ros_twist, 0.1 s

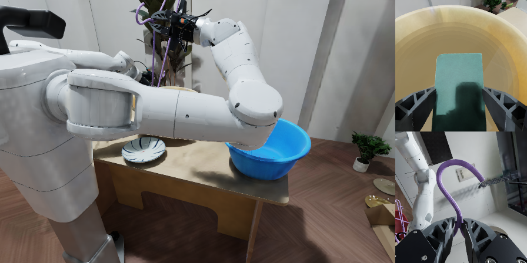R 386 -86 579, 1 99 15, 39 -14 91, 14. L 601 78 198, 53 -30 -79, -50 -87 0, 58. Camera -286 -516 637, 79 33 -51, 38 -92 0

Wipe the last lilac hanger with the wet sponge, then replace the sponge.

right_twist: {linear: {x: -0.026, y: 0.009, z: 0.003}, angular: {x: -0.02, y: -0.13, z: 0.06}}
right_gripper: {position: 0.000}
left_twist: {linear: {x: 0.033, y: 0.002, z: -0.132}, angular: {x: 0.00, y: 0.00, z: 0.00}}
left_gripper: {position: 0.017}
